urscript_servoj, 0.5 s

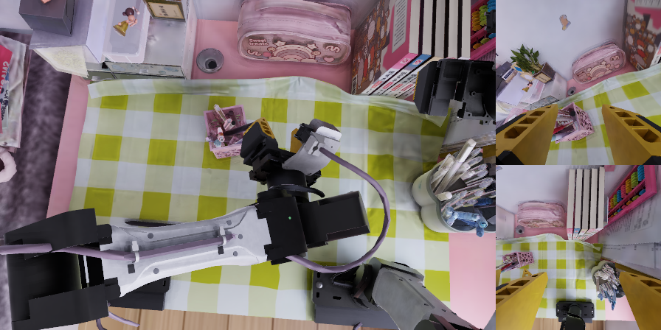R joints -12 76 97 -84 -6 -11, 272 -272 319, 47 2 -88, 1 -100 -2, 94. L joints -74 96 62 -37 -68 -36, 241 -44 182, 93 14 -34, -6 -86 -51, 59. Camera 49 -8 801, 21 2 -98, 7 -100 0
servoj([-0.2157, 1.3249, 1.6989, -1.4644, -0.1114, -0.1899]) # right
rq_move(0) # right
servoj([-1.2904, 1.6708, 1.0869, -0.6371, -1.1883, -0.6265]) # left
rq_move(94) # left

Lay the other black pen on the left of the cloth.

servoj([-1.2595, 1.6503, 1.0084, -0.5367, -1.2234, -0.5881]) # left
rq_move(92) # left
